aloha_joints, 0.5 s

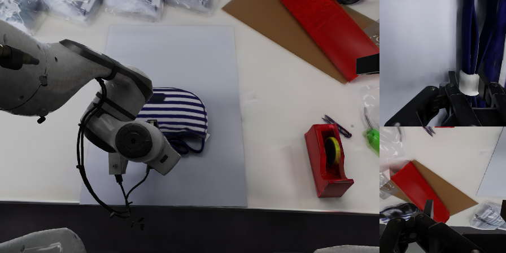R joints -2 -64 -6 -160 -2 127 -9, 354 -345 409, 52 1 -85, -3 100 0, 88. L joints 20 14 -38 -152 110 164 -37, 375 118 24, 39 0 -92, 92 4 39, 32. Camera -6 -4 867, 46 2 -89, 1 -100 -2
[0.341, 0.246, -0.670, -2.650, 1.913, 2.861, -0.648, 0.36, -0.043, -1.115, -0.104, -2.787, -0.030, 2.220, -0.158, 0.99]

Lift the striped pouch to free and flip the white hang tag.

[0.326, 0.256, -0.660, -2.647, 1.898, 2.838, -0.632, 0.00, -0.043, -1.115, -0.104, -2.787, -0.030, 2.220, -0.158, 1.00]
